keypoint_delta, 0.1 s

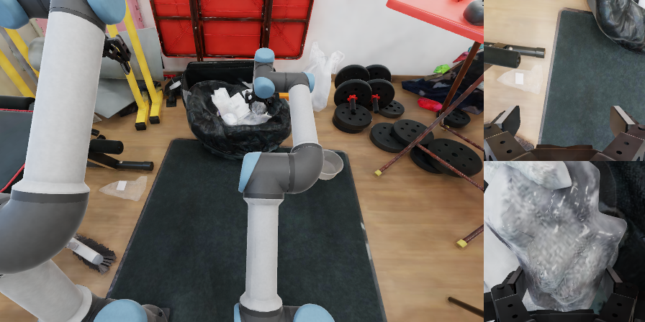R 87 724 936, -1 99 15, 98 4 -17, 68. L -362 350 611, 2 98 17, 100 -3 5, 85. Camera 953, 0 77 64, 100 -1 0

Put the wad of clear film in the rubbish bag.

R491507505514500498487498507 L500500500505500501496500500
